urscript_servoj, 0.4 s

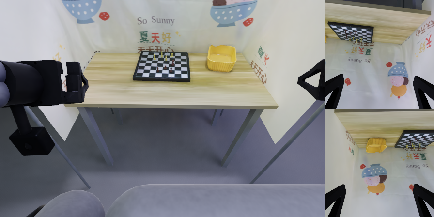R joints 51 71 127 -140 5 -68 -68, 323 -264 355, 80 -2 -59, 3 100 1, 89. L joints 52 70 126 -141 6 -67 -68, 322 263 343, 78 0 -62, -4 100 -4, 89. Torso joints 560. Base. Camera 61 60 542, 70 0 -71, 0 -100 0
servoj([0.8923, 1.2326, 2.2240, -2.4509, 0.0849, -1.1842, -1.1815]) # right
rq_move(3) # right
servoj([0.9146, 1.2250, 2.2065, -2.4619, 0.0994, -1.1624, -1.1901]) # left
rq_move(3) # left
set_torso([0.560])
set_base([0.000, 0.000, 0.0000])

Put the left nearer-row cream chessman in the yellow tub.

set_base([0.019, -0.002, 0.0161])
